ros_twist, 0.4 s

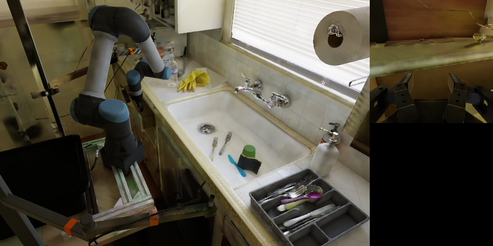R 436 227 98, 31 19 -93, 54 77 34, 55. Camera -634 -672 942, 72 38 -58, 46 -89 0

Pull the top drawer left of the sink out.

twist: {linear: {x: -0.233, y: 0.165, z: 0.003}, angular: {x: 0.52, y: 0.42, z: 0.26}}
gripper: {position: 0.055}
